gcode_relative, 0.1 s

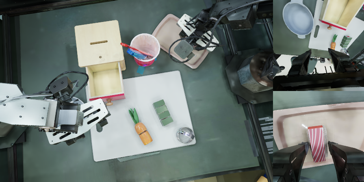R 171 -256 23, 10 8 -99, 76 63 13, 39. L -93 117 150, -7 -10 -99, 32 -94 8, 63. Camera -124 -1 705, 20 -4 -98, -17 -99 0

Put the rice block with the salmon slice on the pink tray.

T1 G91 G1 X0.0 Y0.0 Z0.0 A0.0 B0.0 C0.0 S34.3
T2 G91 G1 X0.6 Y0.2 Z-0.1 A-0.2 B0.0 C-0.1 S62.8
